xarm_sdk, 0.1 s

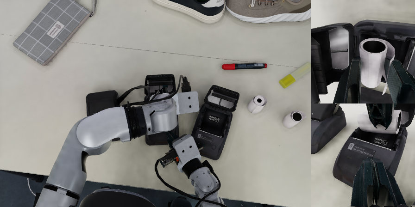R 275 -45 44, 74 61 -28, 64 -77 0, 0. L 344 -20 66, 36 0 -93, -91 -24 -35, 26. Camera 55 -44 915, 32 5 -95, 14 -99 0
right.set_servo_cartesian([274.9, -45.2, 43.6, -179.3, -73.8, 38.9])
right.set_gripper_position(0)
left.set_servo_cartesian([344.3, -20.4, 66.3, -159.5, -5.3, -76.9])
left.set_gripper_position(270)

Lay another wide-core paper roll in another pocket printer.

right.set_servo_cartesian([272.9, -46.3, 36.0, -177.8, -72.3, 36.9])
left.set_servo_cartesian([342.9, -19.8, 58.3, -159.6, -1.5, -76.8])
left.set_gripper_position(0)
